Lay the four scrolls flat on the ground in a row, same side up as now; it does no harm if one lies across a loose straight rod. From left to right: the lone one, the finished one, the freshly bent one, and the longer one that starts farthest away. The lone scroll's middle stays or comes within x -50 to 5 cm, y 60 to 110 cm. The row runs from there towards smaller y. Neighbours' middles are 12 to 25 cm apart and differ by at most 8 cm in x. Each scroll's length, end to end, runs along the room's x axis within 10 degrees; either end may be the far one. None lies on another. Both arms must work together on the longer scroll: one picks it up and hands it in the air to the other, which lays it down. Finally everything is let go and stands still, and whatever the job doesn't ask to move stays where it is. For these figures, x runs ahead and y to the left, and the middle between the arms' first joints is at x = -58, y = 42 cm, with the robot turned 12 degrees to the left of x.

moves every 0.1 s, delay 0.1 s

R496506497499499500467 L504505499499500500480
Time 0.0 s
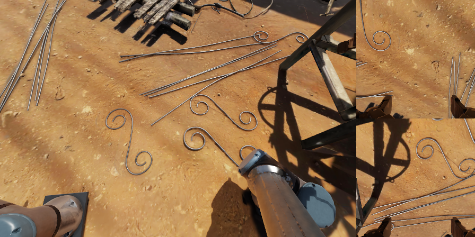C567 R611558324496588548400500492087 L374559303497588547400500494088

R493512494498498499467 L509511499498500500480
R483529487496494498467 L521526497496501500480
R474544480493491497490 L532540496494501500490
R463564470490487496481 L547558494491502500495
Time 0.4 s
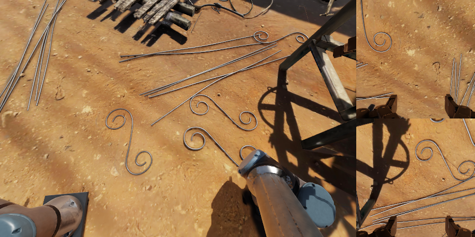C567 R609561323495589546401500490066 L376561303497589546400500494070

R453579463488484495500 L559572492489502500500
R447591457486482494500 L567582491487502500500
R443598454485480494500 L572588489486502500500
R441601452485479493500 L575591489485502500500
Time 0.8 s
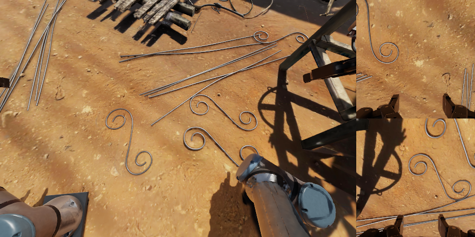C567 R599579315494593537403502478054 L389577302499592538400500496068

R440603450484479493500 L576593489485502500500
R439604450484479493500 L577594488485502500500
R439604449484479493500 L577595488485503500500
R440604450484479493500 L577595488485503500500
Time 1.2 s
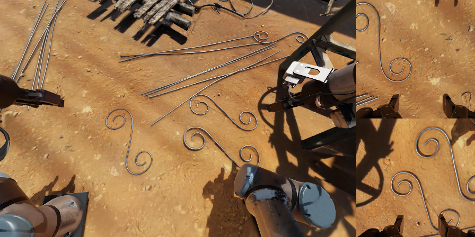C567 R584603304494597523408503461054 L407599300499596527400500498068

R441605450484479493500 L577595488485503500500
R445604453485481493500 L576595487485502500500
R449604456487482494500 L575595487485502500500
R459595463489486495500 L569595488486502500500
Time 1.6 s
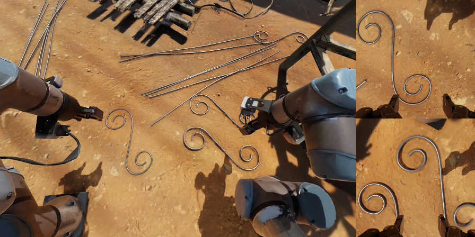C567 R568631291497600508417502444054 L428624297500599513400500500068

R468587470491488496500 L563594489487502500500
R478568478494492497500 L550587491490502500500
R485552485496495498500 L539580493492501500500
R491534490498497499500 L527564494495501500500
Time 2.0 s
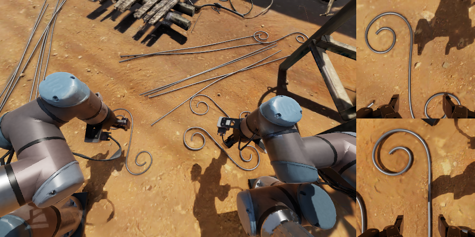C567 R561651285499600501423500436054 L443646295500600503400500502068

R495520494 L518549496496501500500
R498511497 L510532497
R499506498 L506519498
R500503499 L503511499
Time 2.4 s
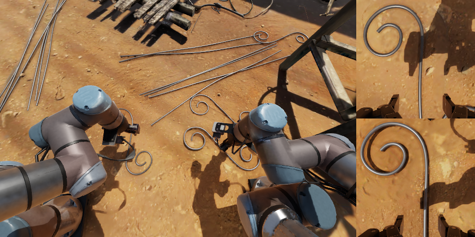C567 R560655284500600500424500435054 L447656294500600500400500502068

L501505499
L500503499
hold
hold
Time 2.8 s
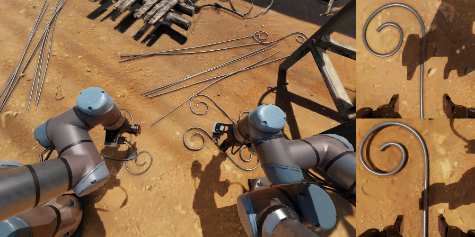C567 R560656283500600500424500435054 L447658294500600500400500503068

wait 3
R498507499 L499507499
R496514497 L499513498
R494524495 L498523497
R493533494 L497531497
R495530495 L497528497
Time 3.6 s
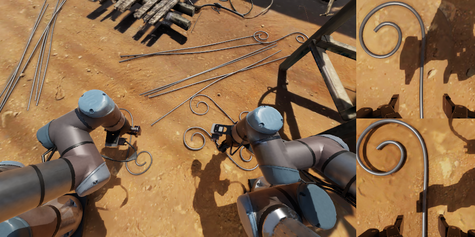C567 R559660283500600500424500435054 L447662293500600500400500503068

R496525496 L498524498
R498516497500501500460 L499515499500499501460
R499509498500501500460 L499509500500499501460
R499505499500501500460 L500505500500500501460
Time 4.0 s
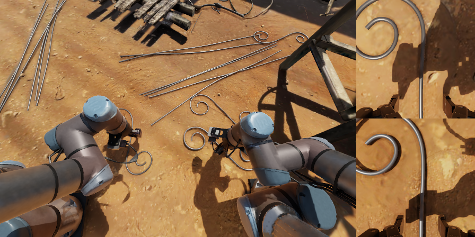C567 R558665282500600500424500435054 L446667293500600500400500503068

R500503500 L500502501
R500502500500500500460 L500501500501500500460
R500501500500500500475 L500500501501500500463
R500500500500500500485 L500500501501500500472
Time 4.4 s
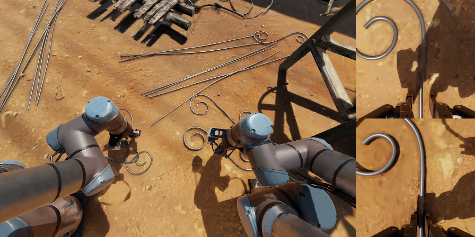C567 R558666282500600500423500436014 L446668293500600500400500503028

R500500500500500500485 L500500500500500500472
R500500500500500500493 L500499500500500500485
R500500500500500500493 L500499500500500500493
R500500500500500500493 L500499500500500500493
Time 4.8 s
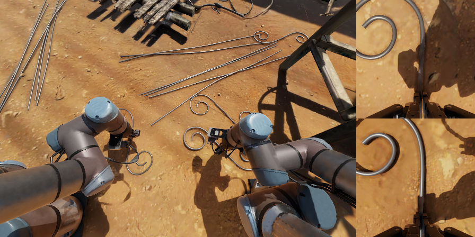C567 R558666282500600500423500436006 L446668293500600500400500503007

R500495500 L500495500500500500493
R500491500 L500491500
R498478500 L500479500
R497467502500501500493 L499469501
R484459502500507500493 L489461502500505500493
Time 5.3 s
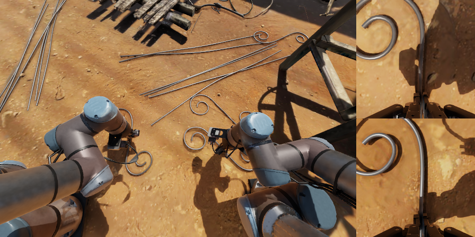C567 R558664281500600500423500436006 L446666293499600500400499503007

R473455503500513500493 L479457503500509500493
R450461505501525500493 L457462505500518500493
R430469507501534500493 L440469507500526500493
R410480508501544500493 L420479508500534500493
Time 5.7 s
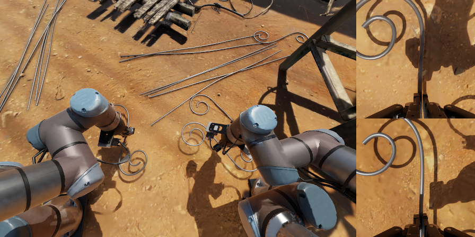C567 R550653283500600500415500447006 L440656294499600500401499512007

R396489509501551500493 L405489508500540500493
R386494510501555500493 L402499508501541500493
R380498510501558501493 L403507508501540500493
R376500510501560501493 L417514506501534501493
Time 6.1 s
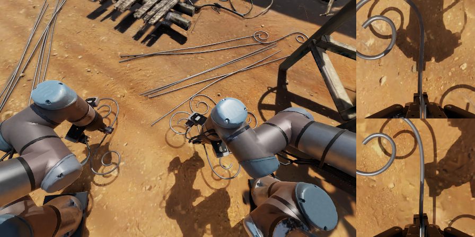C567 R530651285500600500402500480006 L421653296499600500408499539007

R374501510501561501493 L431519505501527501493
R378505509501558501493 L451520503500518501493
R383510508501554500493 L467521502500511500493
R401516506501544500493 L481516501500506500493
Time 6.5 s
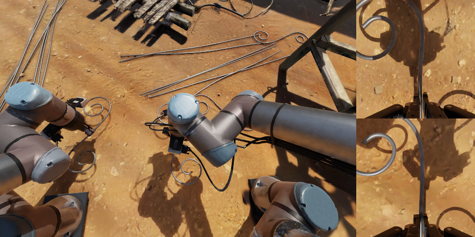C567 R498651288500600501406500534006 L402658297499600501421498561007

R418521505500534500493 L490511501500503500493
R442522504500523500493 L495506500
R460521503500514500493 L498503500
R476515502500507500493 L499502500
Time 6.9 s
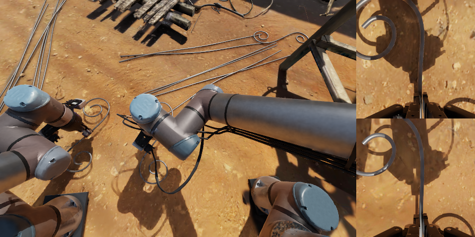C567 R481655289501600501417500556006 L400660297499600501422498563007

R486510501500503500493
R493505501
R496502501
R498501500
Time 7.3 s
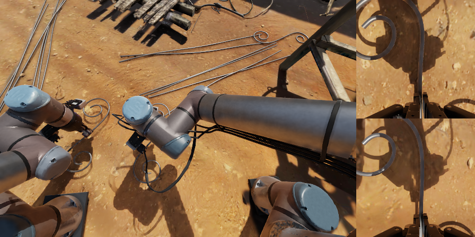C567 R476658289501600501420500560007 L400660297499600501423498563007

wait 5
R500505501 L499504500
R500510501 L499510500
R500519501 L499517500499501500493
R501525500 L499524501
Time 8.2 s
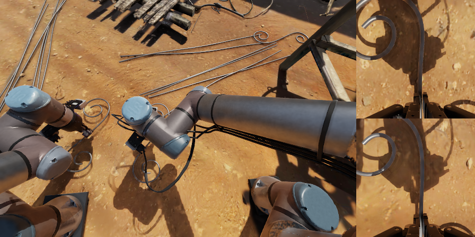C567 R476659289501600501420500560007 L400661297499600501423498563007

R502524500 L499522501
R502520500 L500519500
R502513500500501500529 L500512500500501500529
R501508500500501500529 L500507500500500500529
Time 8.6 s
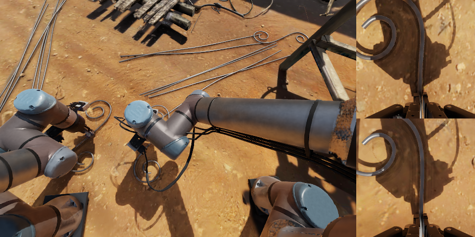C567 R476664289501600502420500560007 L399666297499600500423499564007

R501505500500501500529 L500504500500500500529
R501503500500501500529 L500502500500500500529
R502502500500500500519 L500501500500500500517
R502501499
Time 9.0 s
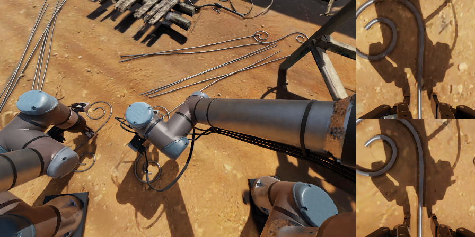C567 R476666289500600502420499560034 L399668297499600501423499564035

R502501499
hold
hold
hold
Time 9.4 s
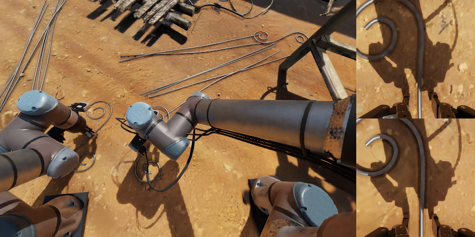C567 R476666289501600502420499560036 L399668297499600501423499564036

hold
R499494501 L500495500
R499489501 L500491500
R502479502500499500500 L498478501500499500500
R505469504500498500500 L496466503500497500500
R519464510500492500519 L487452509500491499510
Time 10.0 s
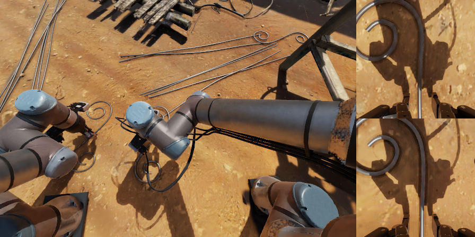C567 R476664289501600502420500560036 L399666297499600500423499564036

R532461516499487500519 L477442514500486499510
R555467526499478500519 L462435522500477499510
R573475533499471500519 L450431528500470499509
R589483540499464500506 L440430533500463499500
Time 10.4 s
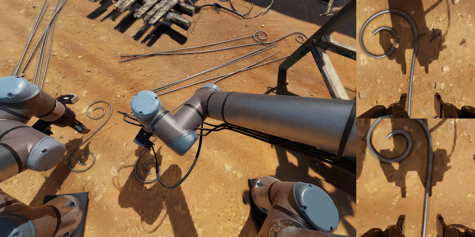C567 R484655293501600501414500551052 L394653300499600500417499555045

R599490545499460500500 L433429537500459499500
R605494547500458500500 L435435535500460499500
R608496549500456500500 L438440533500462499500
R610497549500456500500 L450452526500470500500
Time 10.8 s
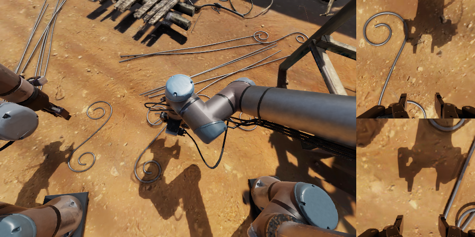C567 R506652304500600501402500522055 L379637308500600500404500526045

R610497549500456500500 L461463520500477500500
R609499549499456500500 L475476514500485500500
R608500548499457500500 L485486509500491500500
R604505546499458500500 L492492505500495500500
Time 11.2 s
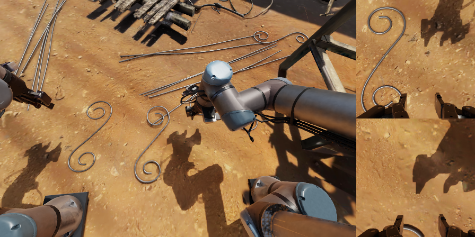C567 R532651316500600501401500485055 L369628314500600499400500505045

R600509544499460500500 L496496503
R589513539499464500500 L498498502
R578515535500469500500
R561514527500476500500
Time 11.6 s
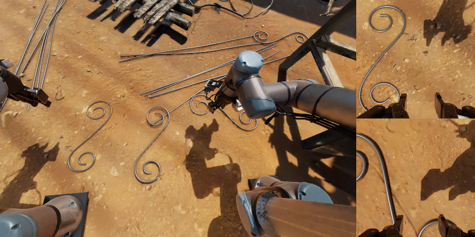C567 R556653327500600500411500453055 L368626314500600499400500502045

R546512520500482500500
R530509513500488500500
R517506507500493500500
R509504504500496500500
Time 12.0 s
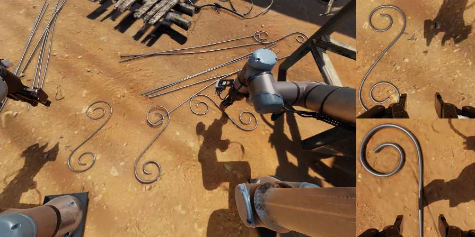C567 R568656333500600500421500439055 L367626315500600499400500502045

R504502502
R502501501
hold
hold
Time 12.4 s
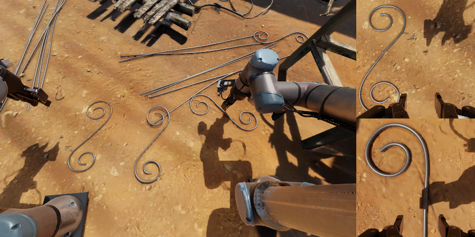C567 R570656333500600500422500437055 L368626315500600500400500502045

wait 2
R498505498
R497509497
R495519495
R493528492499501500500
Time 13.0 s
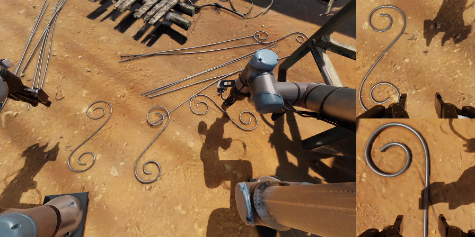C567 R570657333500600500422500437055 L368626315500600499400500502045

R494529493
R495528494
R496521496
R497516497
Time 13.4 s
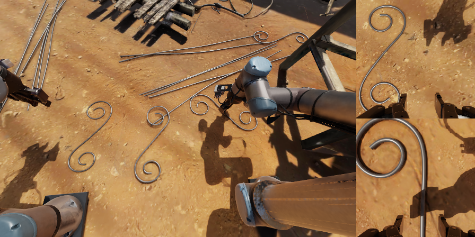C567 R569665332500600500422500438055 L368626315500600499400500502045

R498510498500500500460
R499506499500500500460
R499503499500500500460
hold
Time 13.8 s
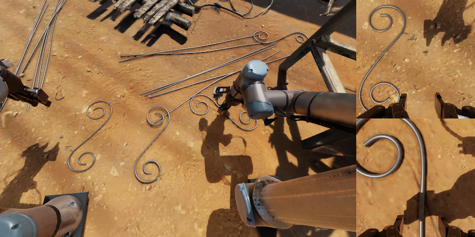C567 R568667331500600499422500438048 L368626315500600499400500502045

R499501499500500500460
R499500499500500500474
R499500499500500500485
R500500499500500500485
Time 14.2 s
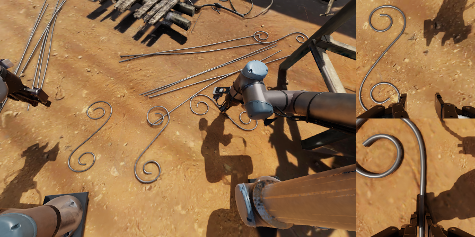C567 R568667331500600499422500438006 L368626315500600499400500502045

R500500500500500500493
R500500500500500500493
R500495500500500500493
R500491500
R499479499
R497468500
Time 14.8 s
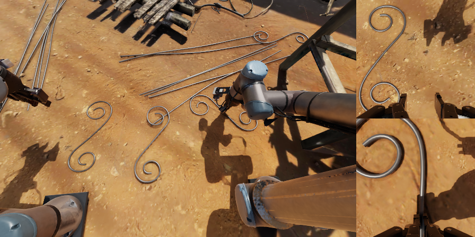C567 R568667331500600499422499438006 L368626315500600499400500502045

R486460498501504500493
R475456494501508500493
R453462488501515500493
R435469483501521500493
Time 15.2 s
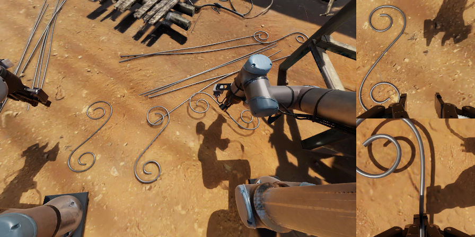C567 R565659330500600499420500440006 L368626315500600499400500502045

R416479477501526500493
R403487473501530500493
R394492471501533500493
R389497469500534500493
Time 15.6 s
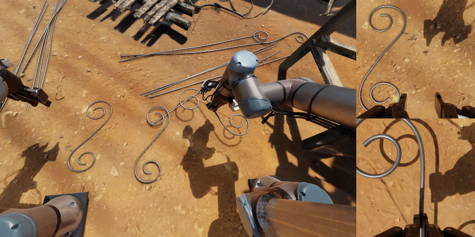C567 R547653325500600500410500457006 L368626315500600499400500502045

R387498468500535500493
R386499467500535500493
R386499467500536500493
R385499466501536500493
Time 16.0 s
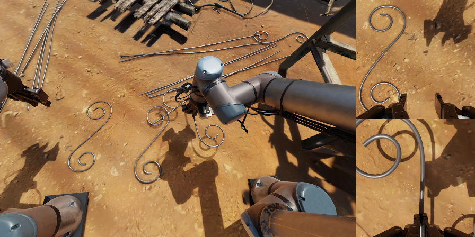C567 R521652318500600500401500485006 L368626315500600499400500502045

R385500466501536500493
R385500466501536500493
R385500466501535500493
R385500467501535500493
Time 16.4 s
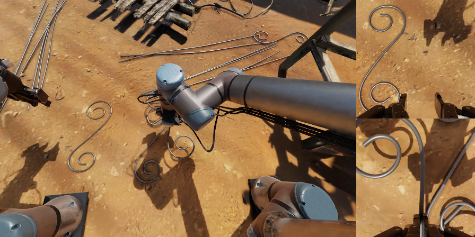C567 R493652310501600500401501515006 L368626315500600499400500502045

R386500467501535500493
R386500467500535500493
R391505468500532500493
R397510470500529500493
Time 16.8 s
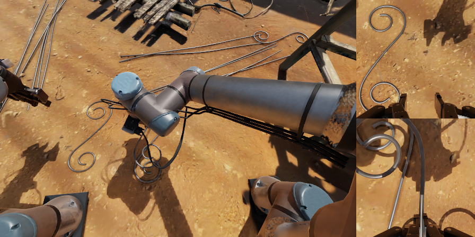C567 R463652301501600501411501546006 L368626315500600499400500502045

R412516474500523500493
R426521478500517501493
R446521484500511501493
R462519489500507500493
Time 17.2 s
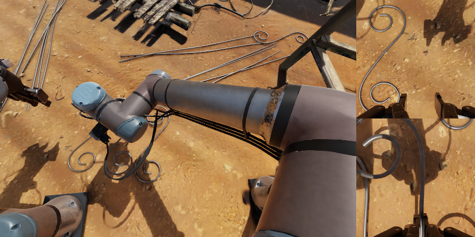C567 R444656295501600501420501560006 L368626315500600499400500502045

R477514493500504500493
R486508496
R493504499
R496502500
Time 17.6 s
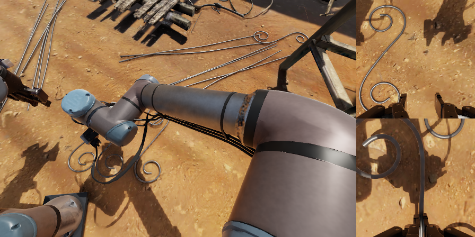C567 R437660293501600501423500564006 L368626315500600499400500502045

R498500501
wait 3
R500505500
R501511500
R501519500500500501493
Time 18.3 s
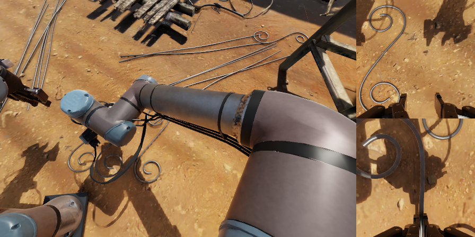C567 R436660293501600501423500564006 L368626315500600499400500502045

R501526500
R501524499
R501520500
R501514500500500501529
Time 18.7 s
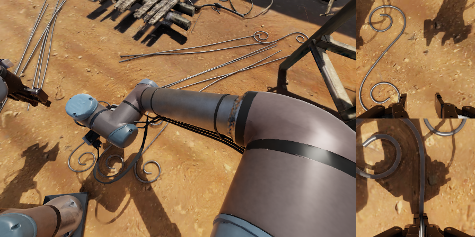C567 R436666293500600501423500564006 L368626315500600499400500502045

R501508500500500501529
R501505500500500501529
R501503500500500500529
R502502500500500500519
